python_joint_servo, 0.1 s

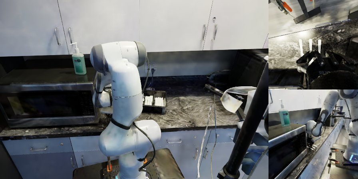R joints 4 12 -3 -146 0 160 24, 463 6 13, 3 -1 -100, 39 92 0, 26. Camera -465 112 818, 83 -23 -50, -26 -96 0
arm.servo_j([0.065, 0.217, -0.047, -2.544, -0.008, 2.798, 0.413])
arm.gripper.move(0.026)

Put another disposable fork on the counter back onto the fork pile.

arm.servo_j([0.076, 0.221, -0.057, -2.545, -0.025, 2.801, 0.421])
arm.gripper.move(0.000)
